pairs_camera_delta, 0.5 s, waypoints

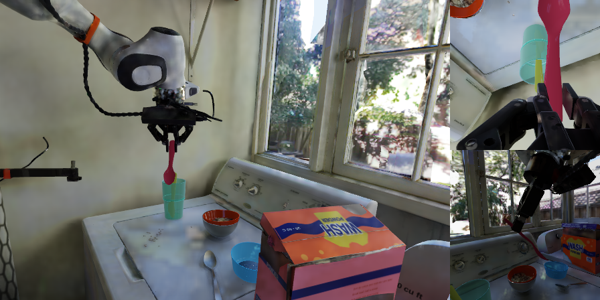R -168 -7 812, -8 79 60, -99 -2 -10, 19. Camera 422, 7 -98 -16

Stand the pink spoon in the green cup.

position x=-10 y=-34 z=+125 rotation rx=+27.3 ry=+2.1 rz=+4.4 grip=-19
